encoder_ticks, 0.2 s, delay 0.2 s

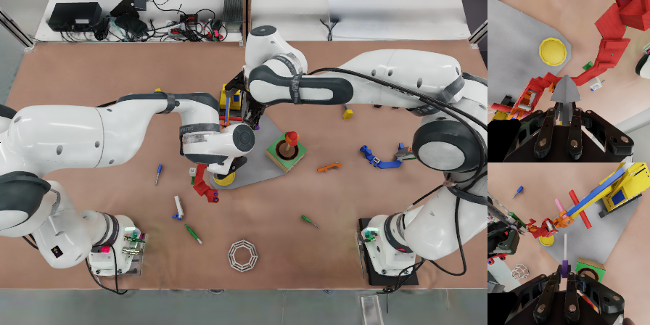R joints 30 25 22 -95 5 111 -9, 369 -17 227, -26 4 -96, 81 -53 -24, 12. L joints -54 5 -11 -130 29 115 61, 282 169 187, 25 41 -88, -63 76 17, 26. Camera -83 20 1058, 34 0 -94, 0 -100 0
2393,2330,2295,972,2100,3307,1951,12,1435,2108,1918,572,2375,3359,2737,26

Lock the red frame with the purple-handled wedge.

2394,2329,2295,972,2100,3307,1951,0,1439,2120,1930,585,2378,3370,2749,0
